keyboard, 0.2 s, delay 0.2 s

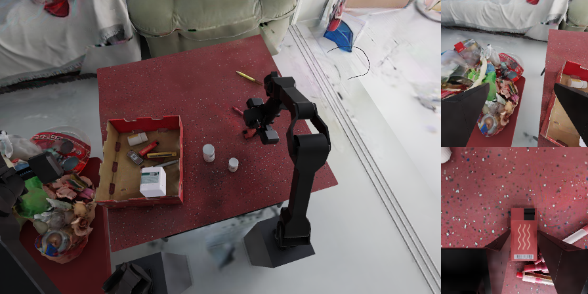R 123 783 446, -33 94 -9, -27 0 96, 30. L -471 516 189, -43 65 62, 86 8 51, 86. Camera 802, -1 90 44, 100 1 0

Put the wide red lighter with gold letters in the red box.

R> a1 r7 x11
